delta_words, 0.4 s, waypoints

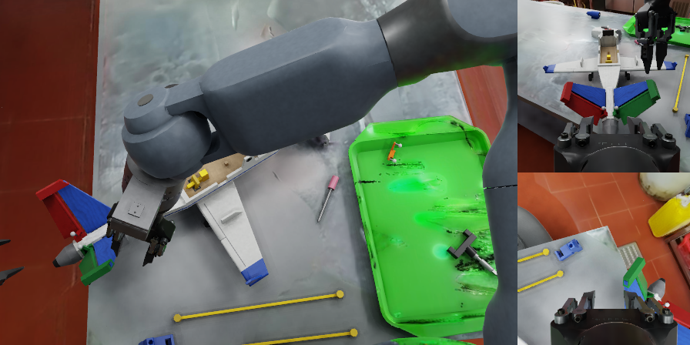R -198 735 183, -33 91 -24, -92 -25 29, 40. L -377 712 179, 62 64 46, 56 5 -83, 49. Camera 900, 0 91 41, 100 0 0

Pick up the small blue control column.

R right 20 down 60 near 65 tipaway 3 ccw 24 tipleft 10 close 13 L tipaway 0 open 1
